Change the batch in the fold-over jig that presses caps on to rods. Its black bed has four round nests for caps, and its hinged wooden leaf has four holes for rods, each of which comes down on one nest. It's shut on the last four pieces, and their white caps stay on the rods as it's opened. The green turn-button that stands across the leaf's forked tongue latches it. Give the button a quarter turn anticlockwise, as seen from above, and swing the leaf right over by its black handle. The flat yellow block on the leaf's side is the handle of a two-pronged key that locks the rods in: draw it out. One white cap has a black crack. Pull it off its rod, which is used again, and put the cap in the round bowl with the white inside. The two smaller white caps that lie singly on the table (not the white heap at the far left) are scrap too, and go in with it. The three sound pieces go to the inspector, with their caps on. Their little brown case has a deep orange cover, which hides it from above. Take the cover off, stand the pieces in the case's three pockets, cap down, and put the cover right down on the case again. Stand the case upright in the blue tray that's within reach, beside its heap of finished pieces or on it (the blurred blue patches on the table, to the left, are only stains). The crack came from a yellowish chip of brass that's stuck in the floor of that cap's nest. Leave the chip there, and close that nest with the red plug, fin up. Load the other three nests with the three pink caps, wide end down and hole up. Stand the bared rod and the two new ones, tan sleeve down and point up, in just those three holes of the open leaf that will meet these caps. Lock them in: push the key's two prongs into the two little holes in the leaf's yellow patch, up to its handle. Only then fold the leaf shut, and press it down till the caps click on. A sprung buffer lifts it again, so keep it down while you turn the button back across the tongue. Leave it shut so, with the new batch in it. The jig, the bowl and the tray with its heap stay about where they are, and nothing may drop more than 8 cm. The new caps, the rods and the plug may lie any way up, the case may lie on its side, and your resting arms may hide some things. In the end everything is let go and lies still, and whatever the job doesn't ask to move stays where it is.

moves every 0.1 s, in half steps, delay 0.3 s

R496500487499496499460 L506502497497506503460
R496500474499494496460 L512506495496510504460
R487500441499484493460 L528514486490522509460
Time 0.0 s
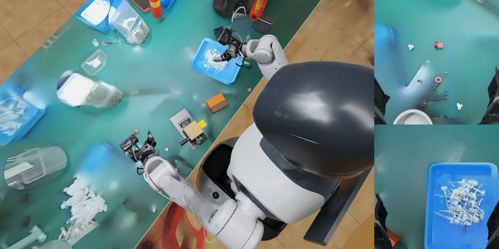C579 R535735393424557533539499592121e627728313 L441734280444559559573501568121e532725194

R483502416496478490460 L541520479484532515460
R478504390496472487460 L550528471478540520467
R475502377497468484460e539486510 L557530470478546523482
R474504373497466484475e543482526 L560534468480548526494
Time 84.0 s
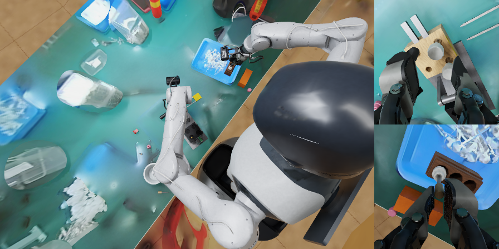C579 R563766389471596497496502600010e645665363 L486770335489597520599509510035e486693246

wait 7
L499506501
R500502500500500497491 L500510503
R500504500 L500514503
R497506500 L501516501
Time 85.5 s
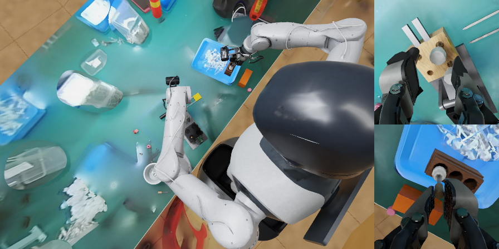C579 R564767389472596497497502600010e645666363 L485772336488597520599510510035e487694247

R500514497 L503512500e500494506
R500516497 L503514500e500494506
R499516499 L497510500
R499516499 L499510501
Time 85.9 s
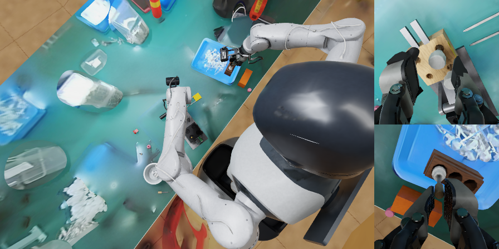C579 R564768389473596498497501600010e644666363 L486775336489597520599509510035e488694247

R500514497 L501508501
R500514497 L503506500
R500516497 L504506499
R500516497 L504506499
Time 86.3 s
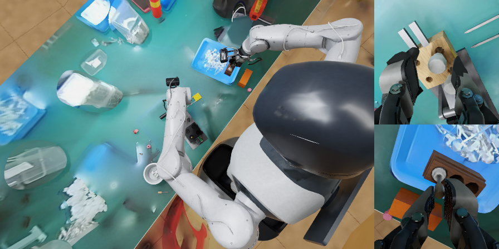C579 R564771389473596498497501600010e643667364 L485776336488597520599510510035e488693248

R499516499 L504506499
R499516499 L504506499
R499516499 L504506499
R499516499 L503506500
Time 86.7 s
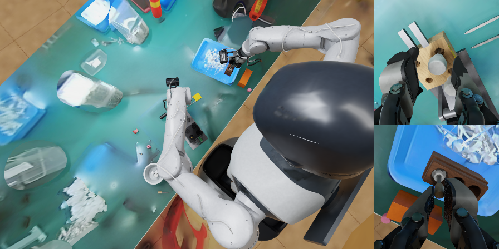C579 R564774389473596498497501600010e642668364 L485777336488597520599510510035e488694248

R500510497 L503504500
R500510497
R499514499
R499516499
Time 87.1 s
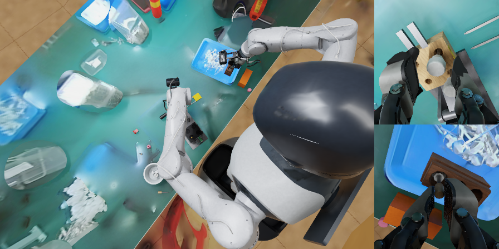C579 R564776389473596498497501600010e641669365 L485778336489597520599510510035e489694248

R497512497
R497506497 L500500500500500500475
R499504499 L500500500500500500475
L500500500500500500485
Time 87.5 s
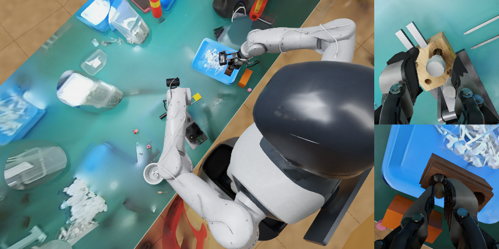C579 R564778389473596498497501600010e640669365 L486778336489597520599509510035e489694248

L500500500500500500490
L500500500500500500490
L500500500500500500490
hold
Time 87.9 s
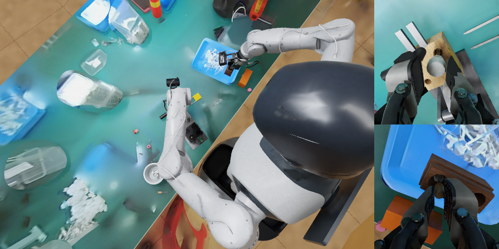C579 R564779389473596498497501600010e640669365 L486778336489597520599509510022e489694248

L500498500
L501496499
L500494497
L497494497
L497494500
L497496500
L497496500
L497494500
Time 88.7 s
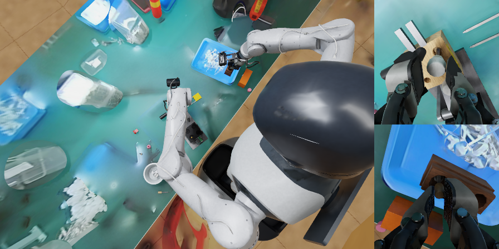C579 R564779389473596498497501600010e639669365 L486777336489597520599509509022e488694247

L499494499
L499494499
L500494500
L500496500
L499496501
L499496501e494488505
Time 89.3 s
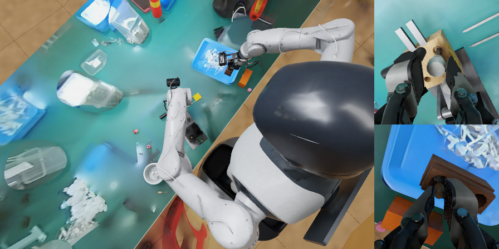C579 R564779389473596498497501600010e639669365 L486777336489597520599510509022e488694247

L496496501e494488505
L494496500
L497496497
L499496499
L499496499
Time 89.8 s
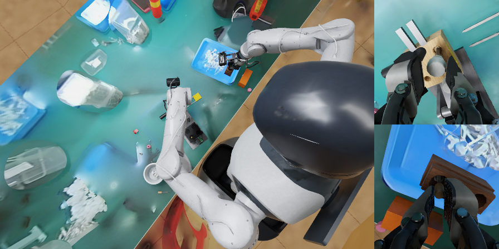C579 R564779389473596498497501600010e639669365 L486776336489597520599509510022e487692248

L500496500
L499496501
L497496503
L496496501
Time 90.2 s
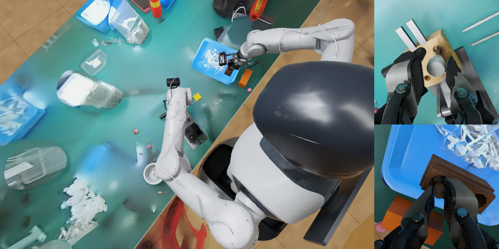C579 R564779389473596498497501600010e639669365 L486776336489597520599509510022e487692247

L494494500
L496494498
L497494500
L500494500
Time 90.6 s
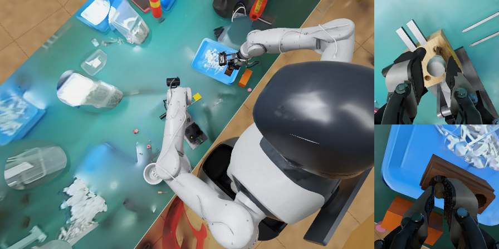C579 R564779389473596498497501600010e639669365 L486776336489597520599509510022e487692248

L499496501
L497496500
L496496501
L496496501
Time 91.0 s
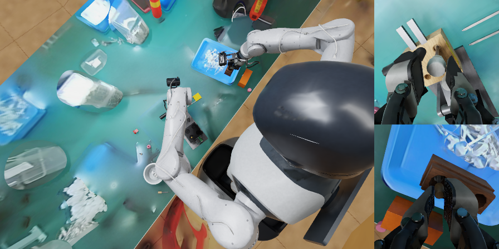C579 R564779389473596498497501600010e639669365 L486775336489597520599509509022e487692247

L497496500
hold
hold
L496498501
L496498501
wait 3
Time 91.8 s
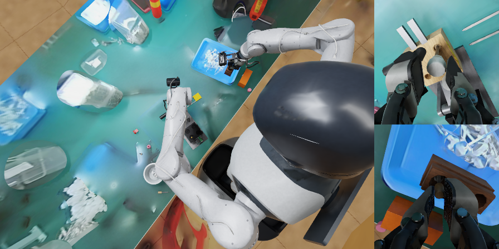C579 R564779389473596498497501600010e639669365 L486775336489597520599510510022e487692247

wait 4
L501500499
L501502499500500503490
L500504500498500507490
L500508497497500508490
L501510499497500506490
L500512497498500504490
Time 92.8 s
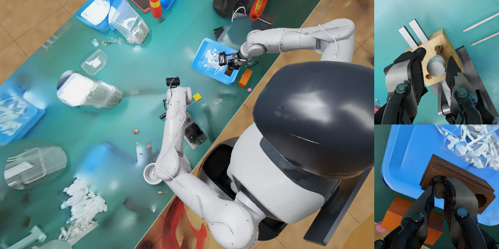C579 R564779389473596498497501600010e639669365 L486775336487597520599511510022e487692248

L500514497
L502516496
L502516493
L503518492
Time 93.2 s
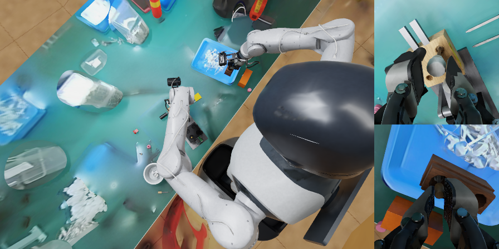C579 R564779389473596498497501600010e639669365 L486776336484597519598514510022e488692249

L502514493
L500510494
L502510493
L502510493
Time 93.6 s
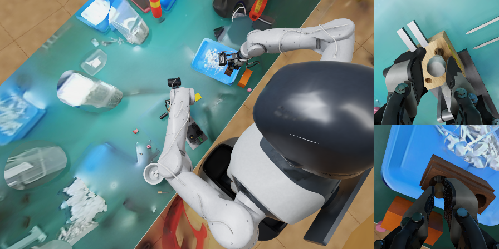C579 R564779389473596498497501600010e639669365 L486778336484597519598515510022e489693249

L502510493
L502510493
L500510492
L500510492
L500504497
L499498501
L497498500
L497496500
L497496500
L499494501
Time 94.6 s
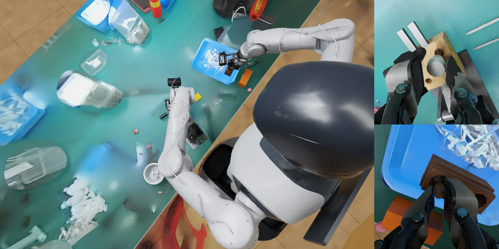C579 R564779389473596498497501600010e639669365 L486778336484597519598515510022e489692249

hold
hold
hold
hold
